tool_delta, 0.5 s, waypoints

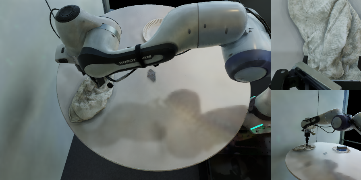R -188 664 386, -3 100 -1, 75 2 -66, 88. Camera 717, 0 89 45, 100 0 0

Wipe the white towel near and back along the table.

R498500519502499500489
